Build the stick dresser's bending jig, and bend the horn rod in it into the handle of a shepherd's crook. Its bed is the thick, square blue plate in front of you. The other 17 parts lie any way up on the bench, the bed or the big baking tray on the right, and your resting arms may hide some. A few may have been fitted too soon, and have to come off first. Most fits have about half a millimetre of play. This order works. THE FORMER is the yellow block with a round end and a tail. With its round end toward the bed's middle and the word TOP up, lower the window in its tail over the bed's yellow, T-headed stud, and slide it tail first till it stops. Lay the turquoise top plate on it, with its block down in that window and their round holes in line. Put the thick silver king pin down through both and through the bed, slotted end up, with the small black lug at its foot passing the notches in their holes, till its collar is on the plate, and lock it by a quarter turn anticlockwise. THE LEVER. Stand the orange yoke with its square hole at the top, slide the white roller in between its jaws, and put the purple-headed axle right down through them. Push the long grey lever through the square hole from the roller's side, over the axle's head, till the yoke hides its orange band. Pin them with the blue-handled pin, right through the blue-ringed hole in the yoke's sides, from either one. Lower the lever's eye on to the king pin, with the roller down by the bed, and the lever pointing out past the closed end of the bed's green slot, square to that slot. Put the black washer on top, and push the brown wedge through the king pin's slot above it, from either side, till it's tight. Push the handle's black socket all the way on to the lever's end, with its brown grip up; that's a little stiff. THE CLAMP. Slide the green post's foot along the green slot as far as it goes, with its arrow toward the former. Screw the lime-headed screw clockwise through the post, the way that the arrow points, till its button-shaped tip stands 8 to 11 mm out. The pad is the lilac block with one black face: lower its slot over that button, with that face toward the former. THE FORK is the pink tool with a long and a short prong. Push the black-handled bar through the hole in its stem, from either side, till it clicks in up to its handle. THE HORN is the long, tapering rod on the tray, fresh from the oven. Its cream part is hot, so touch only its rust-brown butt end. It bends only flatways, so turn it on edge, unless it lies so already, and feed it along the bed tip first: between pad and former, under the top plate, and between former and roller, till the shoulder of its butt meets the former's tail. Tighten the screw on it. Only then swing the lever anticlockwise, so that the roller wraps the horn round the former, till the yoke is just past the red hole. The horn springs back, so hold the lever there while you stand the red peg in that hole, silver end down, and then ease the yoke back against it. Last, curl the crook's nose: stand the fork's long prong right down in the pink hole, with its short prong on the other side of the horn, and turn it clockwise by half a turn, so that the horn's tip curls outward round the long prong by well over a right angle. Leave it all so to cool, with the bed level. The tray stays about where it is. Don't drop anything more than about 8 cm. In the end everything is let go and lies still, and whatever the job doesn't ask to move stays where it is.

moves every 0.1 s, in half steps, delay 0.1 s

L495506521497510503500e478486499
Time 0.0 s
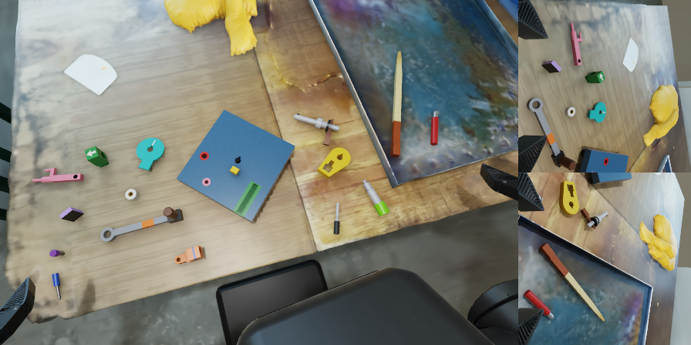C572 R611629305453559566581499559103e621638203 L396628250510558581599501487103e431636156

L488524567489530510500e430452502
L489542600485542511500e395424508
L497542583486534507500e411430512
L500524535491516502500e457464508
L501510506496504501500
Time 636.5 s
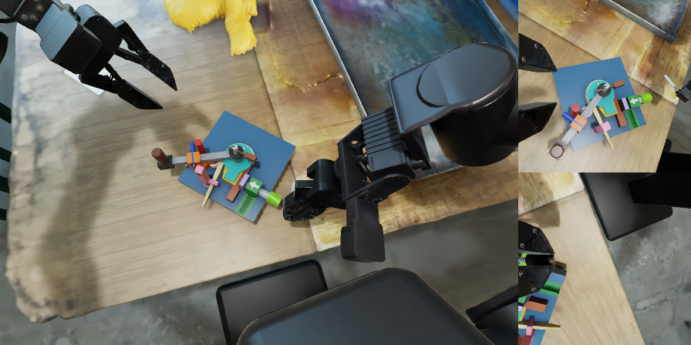C572 R509639274453587488412455514013e607532271 L459613323547588498435533431036e410569246

R462476495503500513490e511514507
R491494494
R499500496
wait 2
R496502499e501504504
R491512502501498502490e497512514
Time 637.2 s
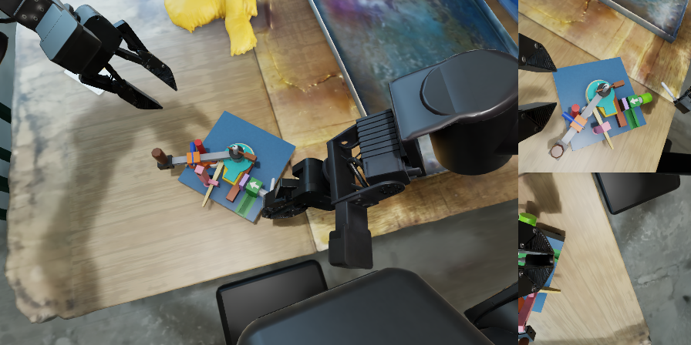C572 R504636274448585489415450514013e609536274 L459613323547588498435533431036e410569246

R482524506503498507490e492524527
R471536508504498509490e487536538
R462544505506496512490e482550549
R451548501505494515490e481564555
R441548497503496521490e478578559
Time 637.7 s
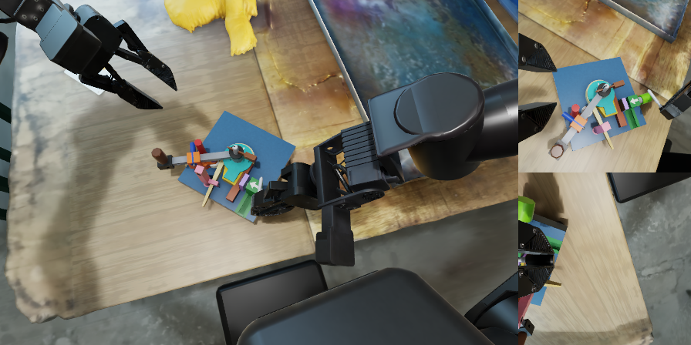C572 R496644276440580492420441507013e606546282 L459613323547588498435533431036e410569246

R432544494502498525490e479590557
R427538489503498530490e480600551
R421528486502502533490e482608543
R424518482500504535490e484612533
R426504483500506537490e486614524
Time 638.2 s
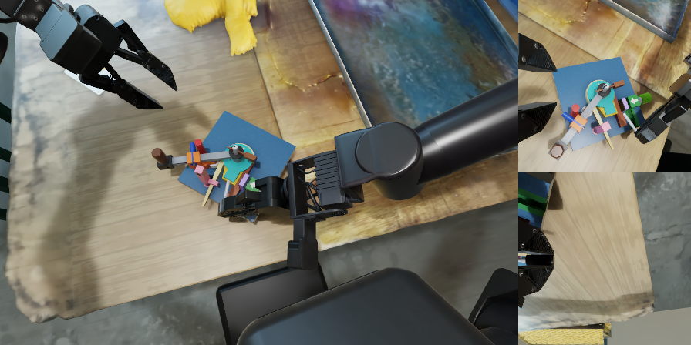C572 R476650276420560497440420503013e602569293 L459613323547588498435533431036e410569246

R433496488500510537490e491612512
R442488493498512536490e493608504
R454484495497512532490e497596495
R467482502498512528490e498584491
R474482504498512524490e501570488
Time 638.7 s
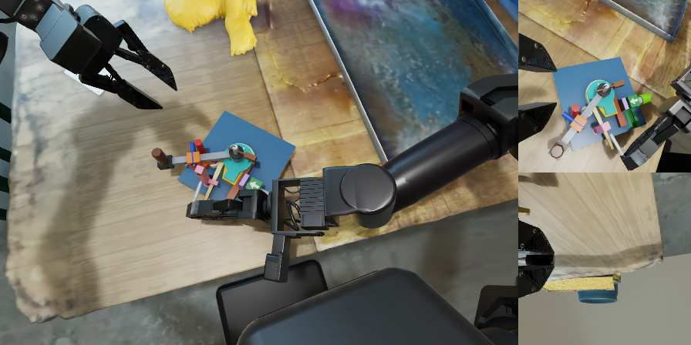C572 R463646276406533506468406507013e600591295 L459613323547588498435533431036e410569246

R485488505498510518490e500552490
R491494502500506510490e499530494
Re499512498
hold
hold
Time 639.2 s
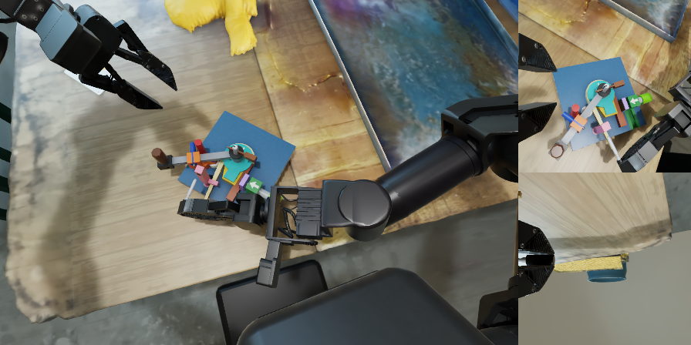C572 R461644276404525510476403508013e600600293 L459613323547588498435533431036e410569246

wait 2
R501500502
R503498503498500501490
R503498503
R503500505
R503500505496500499490
R503500505
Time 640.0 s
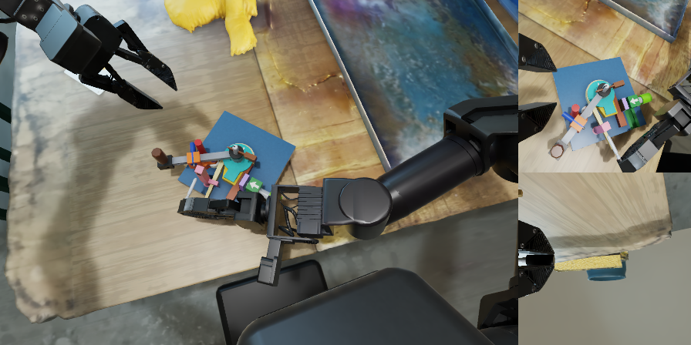C572 R461644277404525510476403510013e601600293 L459613323547588498435533431036e410569246

R503498507
R503498505498500501490
R503498505
R504500507
R505500505
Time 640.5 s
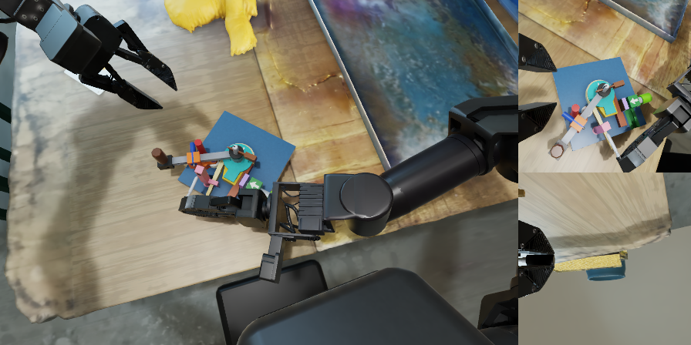C572 R462643278403524509477403511013e602600293 L459613323547588498435533431036e410569246

R503498505498502500490
hold
hold
hold
hold
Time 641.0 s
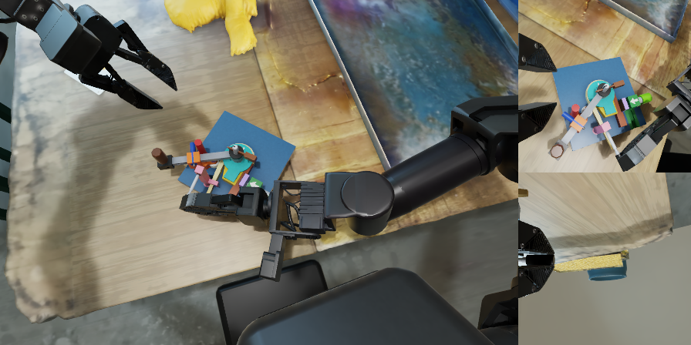C572 R462643279403524510477403512013e603599293 L459613323547588498435533431036e410569246

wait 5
R501500502
R501500504
R501500504
R502500509
R502500509
R500500508
R500500508
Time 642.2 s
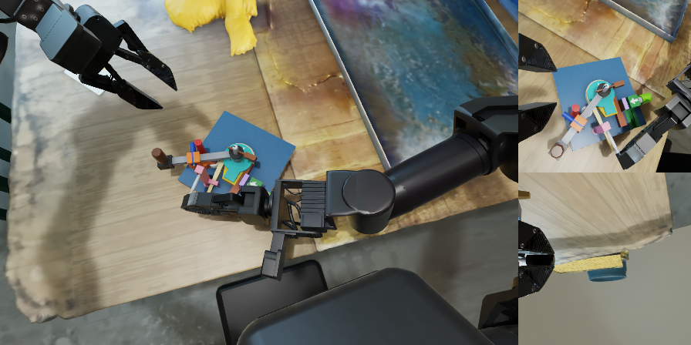C572 R463643279403524510477404513013e604599292 L459613323547588498435533431036e410569246

R502500509
R502498509
R500498508
R500500508
R502500509
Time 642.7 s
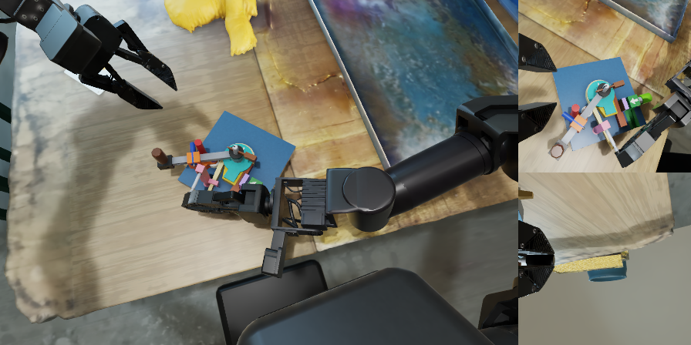C572 R463643280403524510477403513013e604599292 L459613323547588498435533431036e410569246

R502500509
R502500511
R502502511
R501502513
R502502511
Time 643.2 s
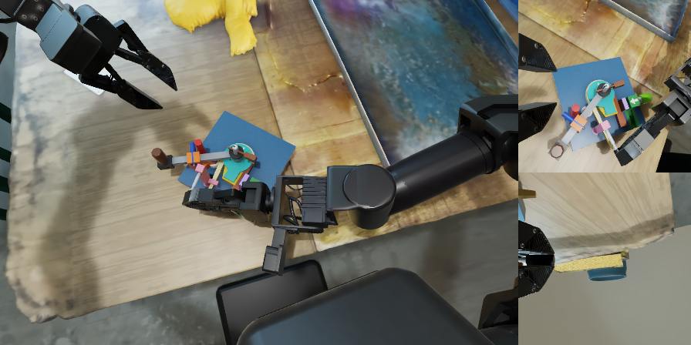C572 R463643281403524509477403512013e605598292 L459613323547588498435533431036e410569246

R502502509
R504502509
R504502509
R502502511
R502502511
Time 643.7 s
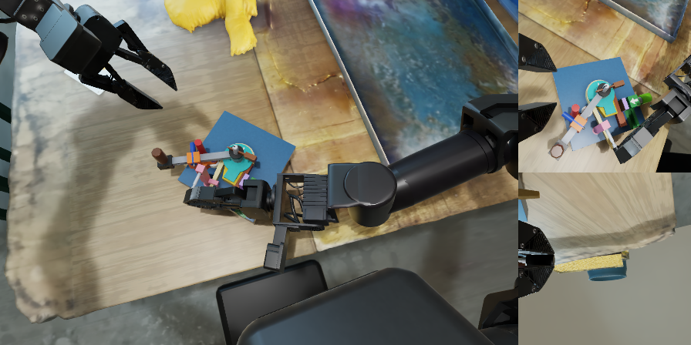C572 R464643282403524509477403513013e606598292 L459613323547588498435533431036e410569246

R503502513
R503502513
R503502515
R503502515
R503502513
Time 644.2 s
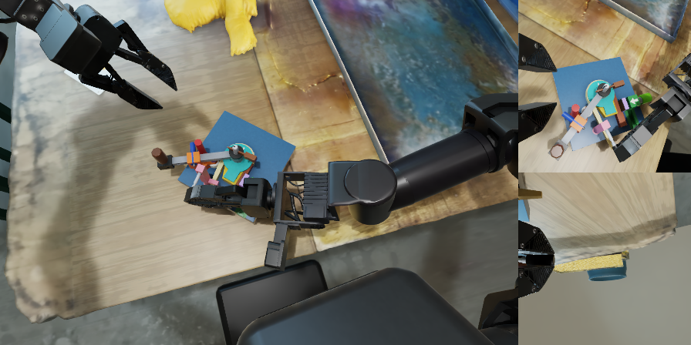C572 R464643283403524509477403513013e606598292 L459613323547588498435533431036e410569246

R503502513
R503502513
R503502513
R503502513
R501502513
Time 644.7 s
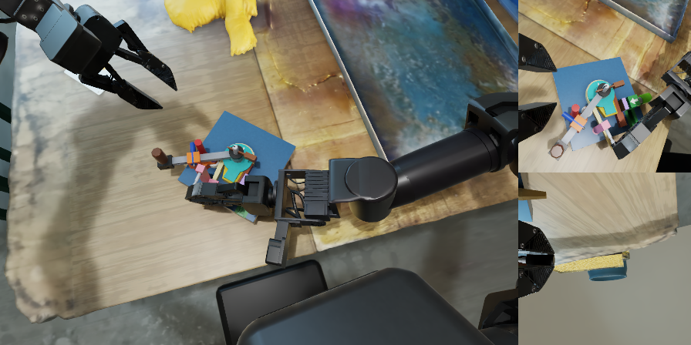C572 R464643284403524509477403513013e607597292 L459613323547588498435533431036e410569246

R503502515
R503502513
R503502513
R502502511
R503502513
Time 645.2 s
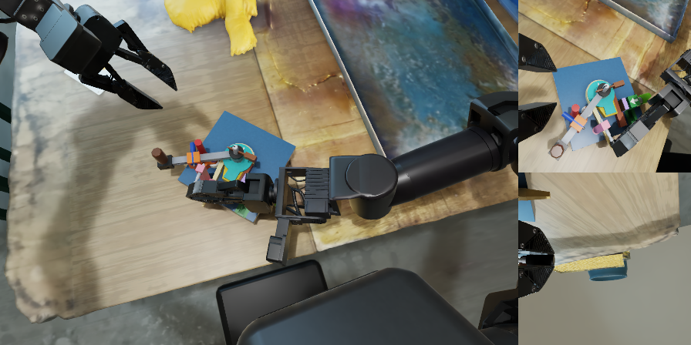C572 R465643285403524509477403513013e607597291 L459613323547588498435533431036e410569246

R503502513
R503502515
R503502513
R503502513
R504502511
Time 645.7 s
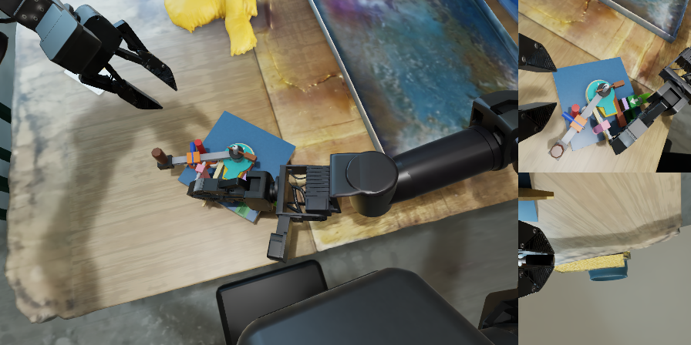C572 R465643286403524509477403513013e607596291 L459613323547588498435533431036e410569246

R503502513
R503502513
R503502513
R503502513
R503502513
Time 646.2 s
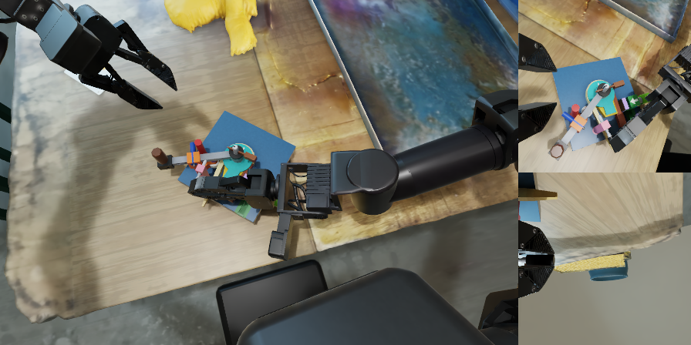C572 R465643287403524509477403513013e608596291 L459613323547588498435533431036e410569246

R501502513
R501502513
R503502513
R503502513
R503502513
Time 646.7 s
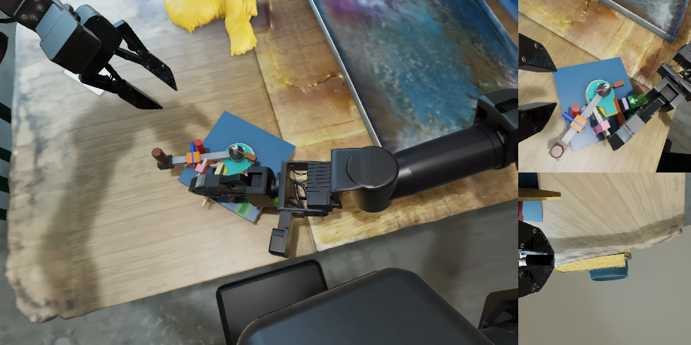C572 R466643289403524509477403513013e608596291 L459613323547588498435533431036e410569246

R503502513
R503502513
R503502513
R503502513
R503502513
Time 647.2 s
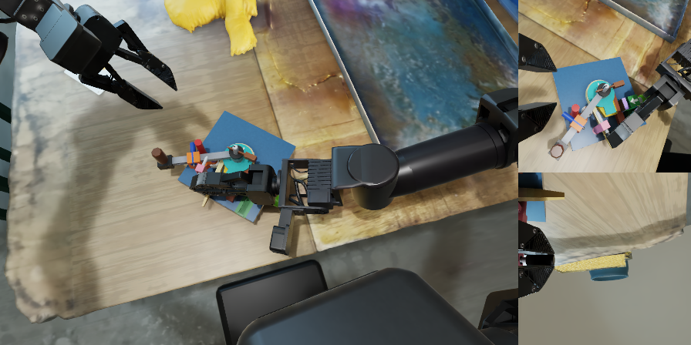C572 R466643290403524509477403513013e609596291 L459613323547588498435533431036e410569246

R503502513
R503502513
R503502513
R504502511
R501500504
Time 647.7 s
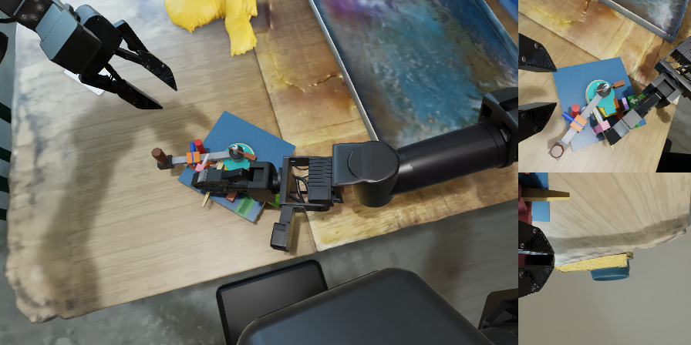C572 R467643291403524509477403512013e609595291 L459613323547588498435533431036e410569246

R501500504
R501502504
R501502504
R501500504
R501500504
R501500504
R501502504
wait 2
R501500504502500500522
R501500502502500500522
R500500502500500500519
R499498498500498500508
R499498496
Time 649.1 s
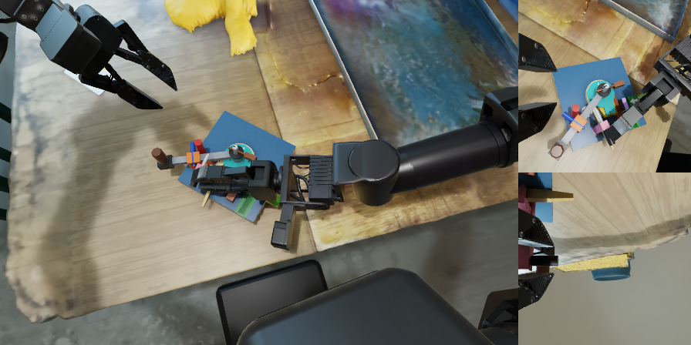C572 R467644292403524510477403512033e609595291 L459613323547588498435533431036e410569246

R499498496
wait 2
R502498490
R505496487
R508496483
R508498481
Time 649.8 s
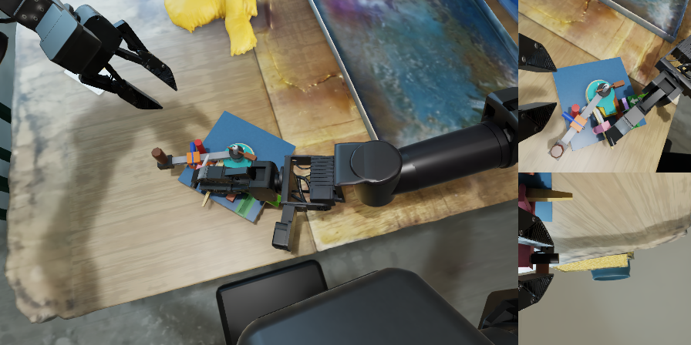C572 R468643291403524510477403512033e610595290 L459613323547588498435533431036e410569246

R508498483
R508498483
R506498485
R505500487
R505500489
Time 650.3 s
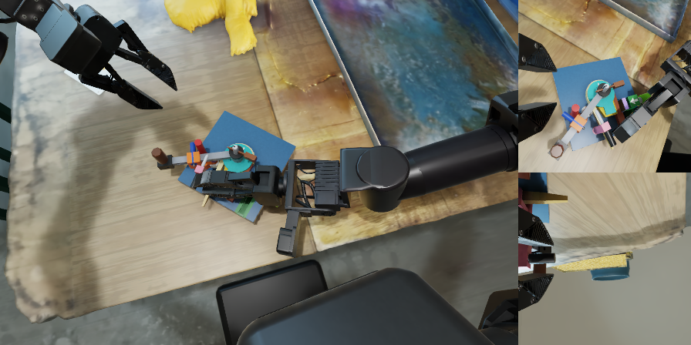C572 R469642289403524510477403512033e612594289 L459613323547588498435533431036e410569246

R507488487
R508474483
R505478489
R499490494
R499498496
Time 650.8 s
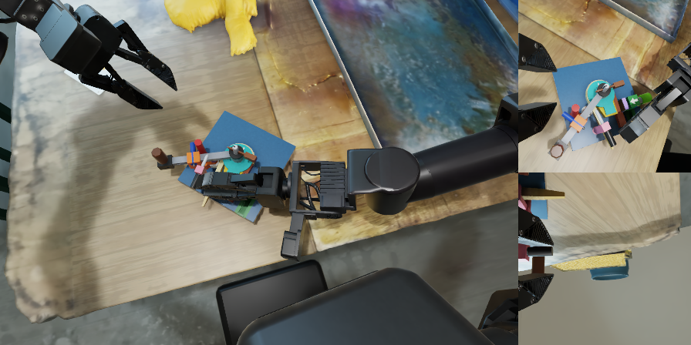C572 R471639287403524510477403511033e614593289 L459613323547588498435533431036e410569246

R499500494
R499500494
R499500494
R499500494
R499500496
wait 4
R505496505498502501500e507502496
R518488521499506504500e522506485
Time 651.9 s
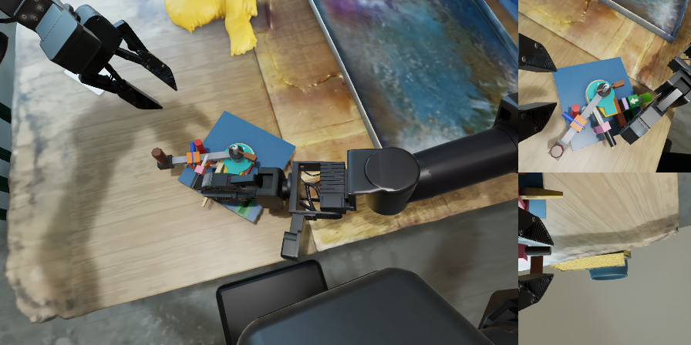C572 R471639287403524509477403512033e616594287 L459613323547588498435533431036e410569246

R535478543503512505500e545508467
R557472565507516506500e565510451
R580472578509520506500e579506432
R605478588512524501500e587498416
R626486587514524493500e589484402
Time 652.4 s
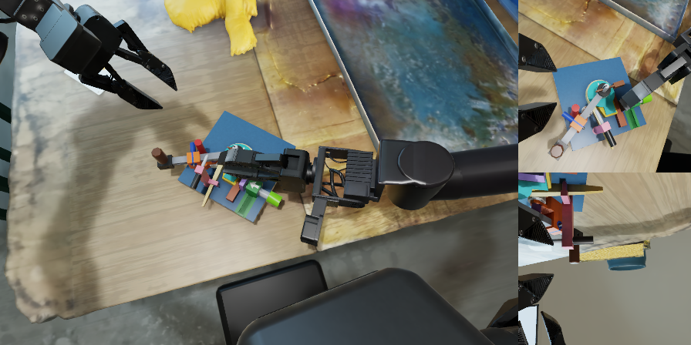C572 R487633302405519524482402509033e630593274 L459613323547588498435533431036e410569246

R643494581517524488500e585470392
R655504573521524480500e573454388
R660514556521520472500e559440387
R655516540520516466500e543430393
R645516528519514463500e529422404
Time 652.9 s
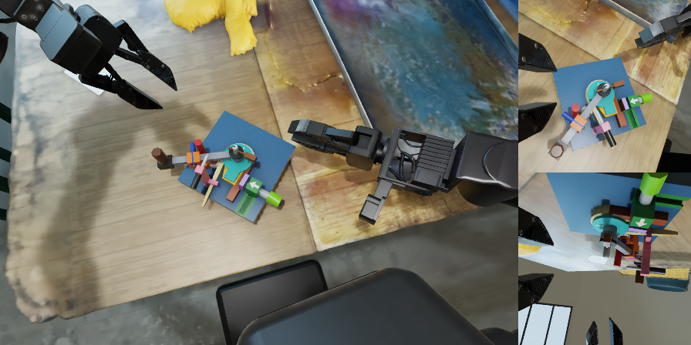C572 R524634318416531544464407496033e646583249 L459613323547588498435533431036e410569246

R630518514515510462500e515422419
R608518505510506465500e505430435
R580512502506504473500e499446452
R548508499504502482500e498466473
R521502499502502492500e499484487
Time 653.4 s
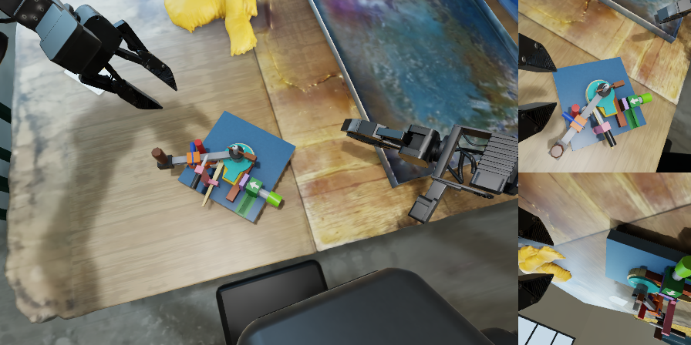C572 R548637320428547551442419491033e649569234 L459613323547588498435533431036e410569246

R504500499
hold
hold
hold
L504496501500498498500e500498500
L520484503500496492500e499492496
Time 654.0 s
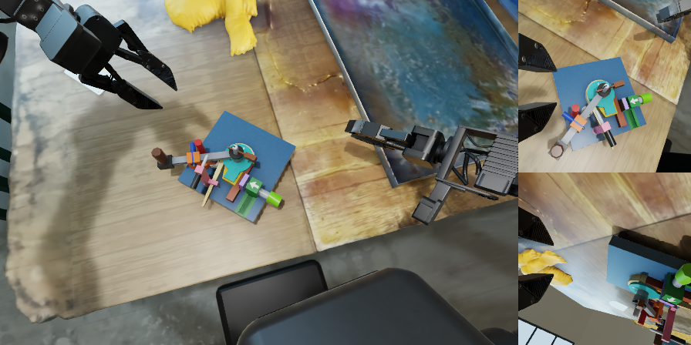C572 R548637319429547552441420491033e649567233 L459613323547588499436534431036e410568245

L538464505500492484500e497482493
L554448506501488478500e497474487
L564434507500484473500e494466480
L570424506497478469500e493460476
L570418508494472466500e493456470
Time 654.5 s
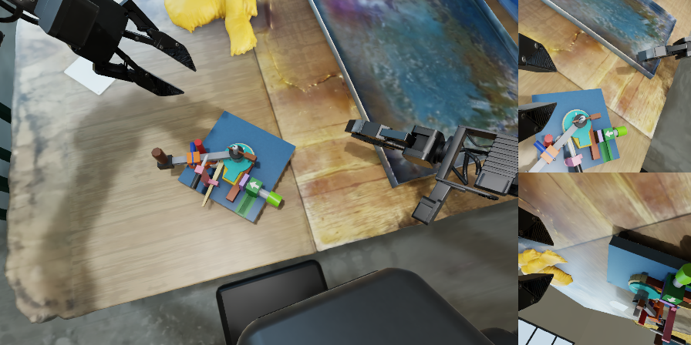C572 R548637319429547552441420491033e649567233 L475599325566575506455546423036e409563242

L563418511492468465500e492452465
L554424515488462464500e493452459
L541436518483456467500e492452455
L523454518478450470500e491452449
L505472515475446474500e492454445
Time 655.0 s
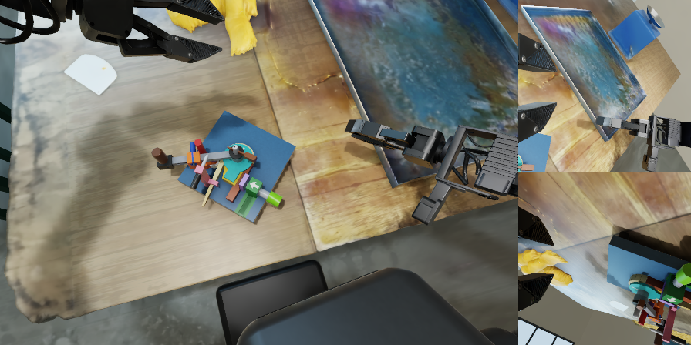C572 R548637319429547552441420491033e649567233 L488582330582552526504541409036e407552232

L486498509472444479500e491458440
L471522499469444484500e493462441
L460546487465446490500e493466441
L451564470464448494500e495472441
L449576453464450498500e495476441
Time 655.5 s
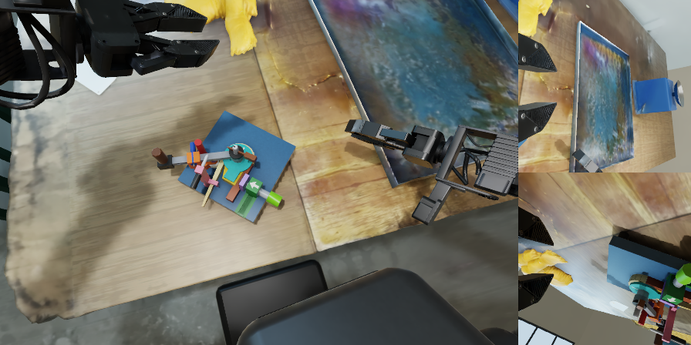C572 R548637319429547552441420491033e649567233 L480590330569552550554509417036e405543219

L449582437463456502500e494482445
L456580426464464506500e495486450
L463576422468470507500e496490456
L471566421472476506500e497492460
L478554429476482505500e498496467
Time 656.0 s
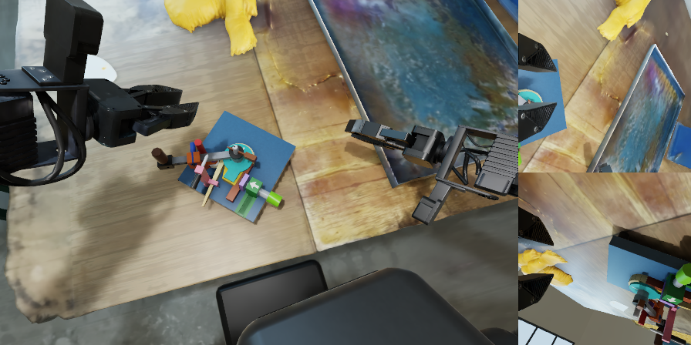C572 R548637319429547552441420491033e649567233 L469612312549571550579488439036e404540208

L484536447483488504500e499498477
L491520467491494504500e499498485
L497506487e499500494
hold
hold
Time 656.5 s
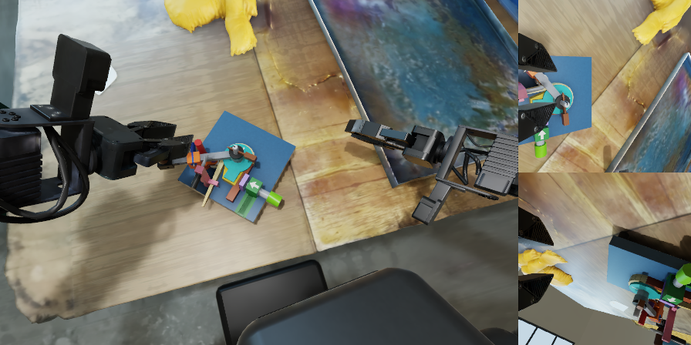C572 R548637319429547552441420491033e649567233 L467617305545576547582486445036e405539205

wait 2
L493506503496496501500e504496507
L478522507486488509500e516482526
L463542508475478521500e534468555
L464556504467476529500e553460580
L481560494459480534500e567462600
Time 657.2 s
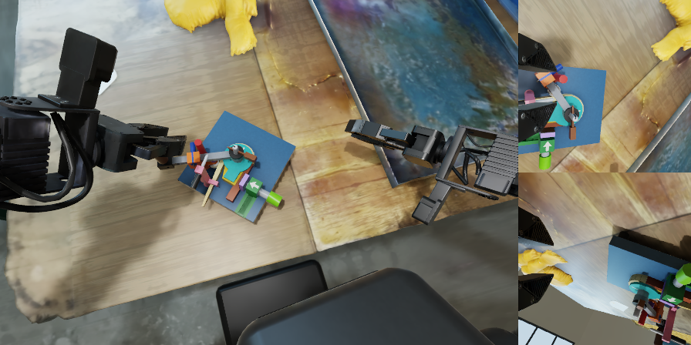C572 R548637319429547552441420491033e649567233 L460623305529588539591488459036e411535213

L504558482455484533500e578472613
L531552472458492529500e581488611
L545544467463500526500e575500600
L548534468469506519500e565508581
L538522480481506510500e544508551
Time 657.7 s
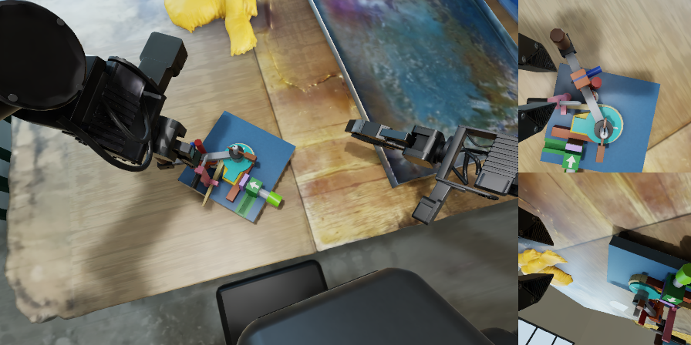C572 R548637319429547552441420491033e649567233 L466634298504600508595499468036e426531234

L516512493493502504500e517506523
L502504499
hold
hold
hold
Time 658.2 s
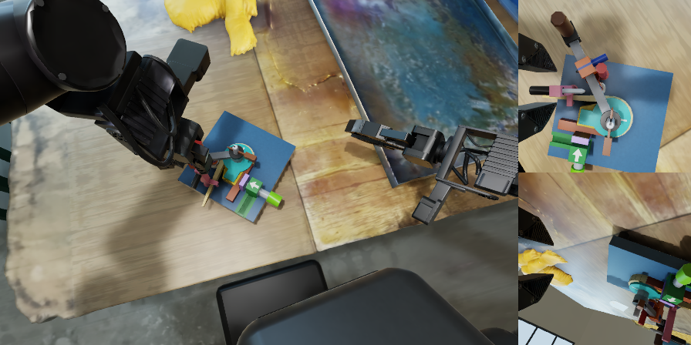C572 R548637319429547552441420491033e649567233 L468635297502600505595500467037e430533240

L502522500e493514511
L502562500498500500500e484536525
L501574496e481544530
L502544492e488528518
L503514497
hold
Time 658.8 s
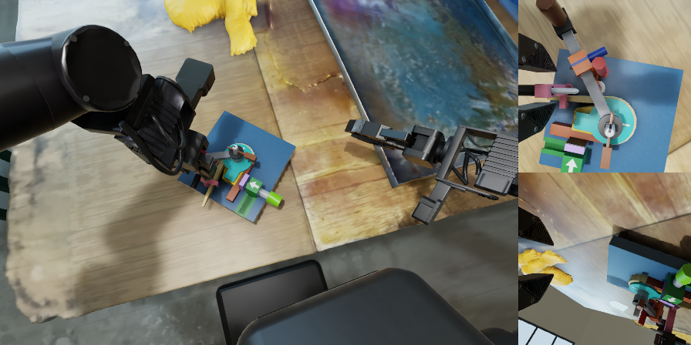C572 R548637319429547552441420491033e649567233 L469645297502600503595499467037e427538244

hold
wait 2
L500508500
L500514498
L500512498
L500512498
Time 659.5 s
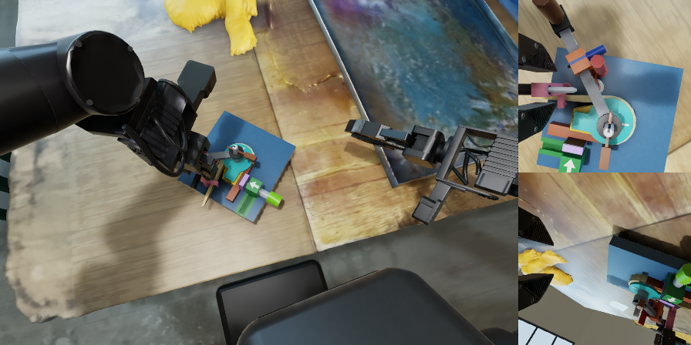C572 R548637319429547552441420491033e649567233 L469647297502600504594499467037e427539244

L500514498
L499514496
L499514498
L498512500
L499512498
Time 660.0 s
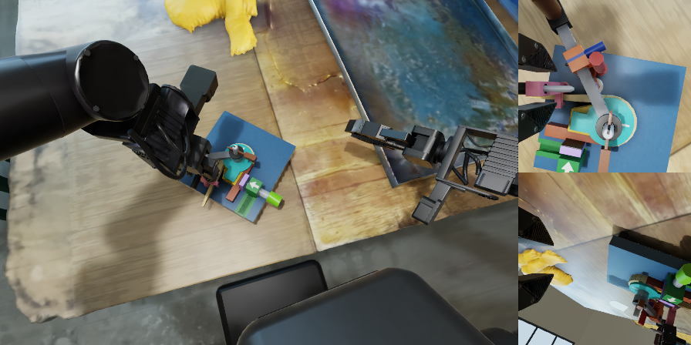C572 R548637319429547552441420491033e649567233 L469650297502600504594499467037e427540245

L499510498
L499510498
L499510498
L499510498
L499508498
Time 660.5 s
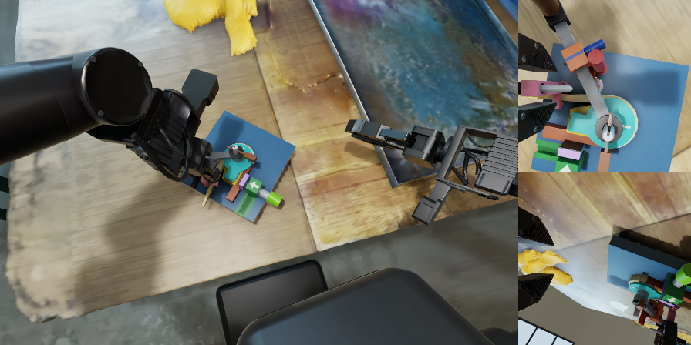C572 R548637319429547552441420491033e649567233 L470652297502600504594499467037e427541246

L499508498
L499506498
L499506498
L498506500
L499506498
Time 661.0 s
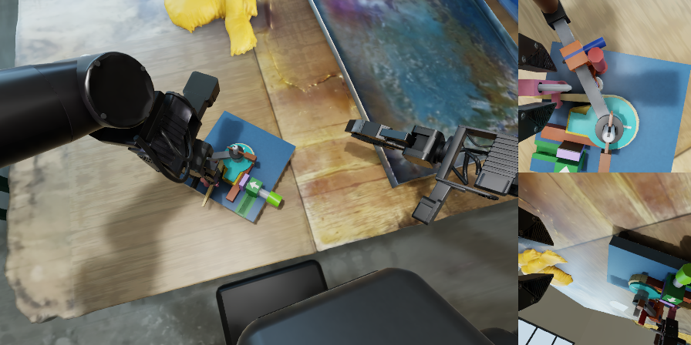C572 R548637319429547552441420491033e649567233 L470653297502600504594499467037e426541246

L499506498
L499506498
L498508500
L498508500
L499508498
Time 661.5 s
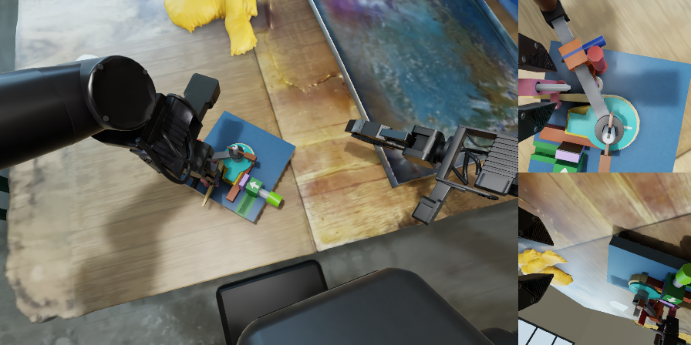C572 R548637319429547552441420491033e649567233 L470654297502600504594499467037e426542246

L499506498
L499504498
hold
hold
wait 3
L500500500498502500463
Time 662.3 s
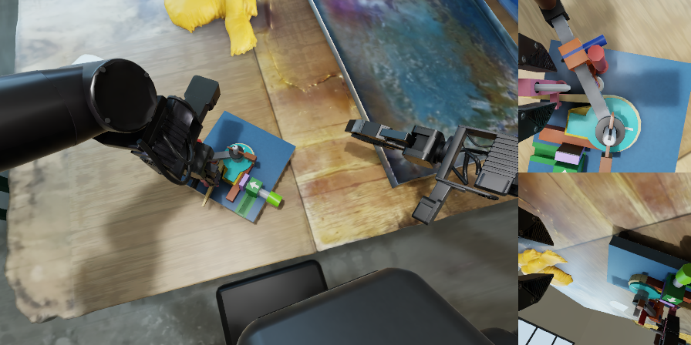C572 R548637319429547552441420491033e649567233 L470655297502600504595499467037e426542247

L500500500498502500464
L501500502500500500473
L502498500500500500485
L502498500500500500485
L502498500500500500485
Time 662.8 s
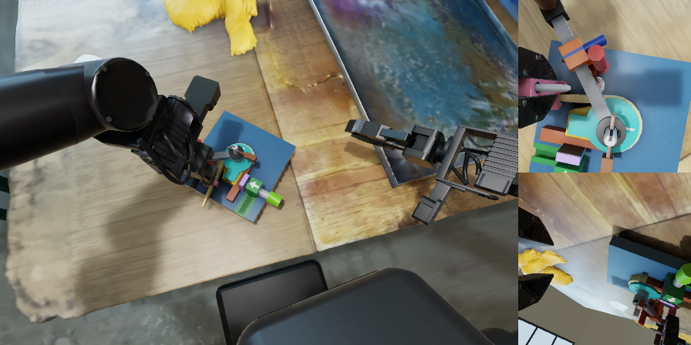C572 R548637319429547552441420491033e649567233 L470655296502600503594500467016e426543247

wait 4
L500500500500512500490
L500500500500524500490
L500502500500530500490
L500502500500530498490
L500502500500528498490
L500502498500528500490
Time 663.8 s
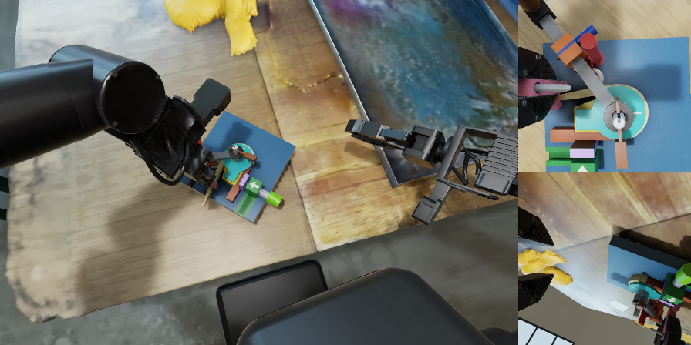C572 R548637319429547552441420491033e649567233 L469655297503600503583499445016e426544248

L502502499500530500490
L502502499500530500490
L500502498498528500490
L500502498498528500490
L500502498500530500490
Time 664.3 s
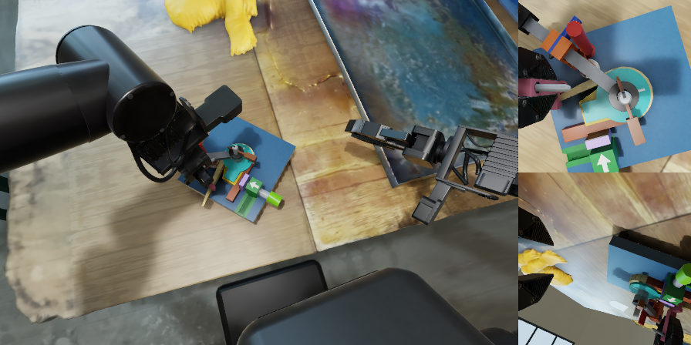C572 R548637319429547552441420491033e649567233 L469655297503600502566499425016e425547249

L501502496500530500490
L501502496500530500490
L501502496500528500490
L499502496500528500490
L499502496498530500490
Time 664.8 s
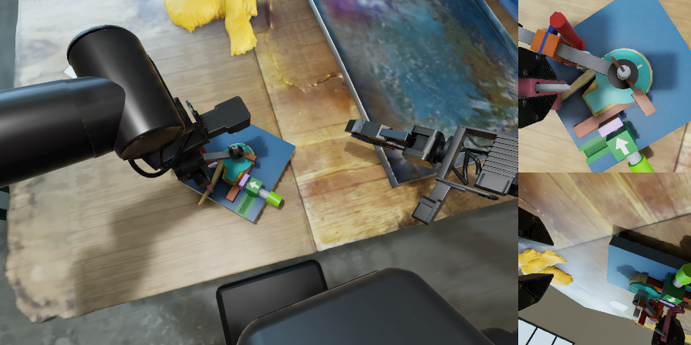C572 R548637319429547552441420491033e649567233 L469655297503600501543500410016e423548248

L499502496498530500490
L499502496500530500490
L499504496500530500490
L499502496498528500490
L499502496498528500490
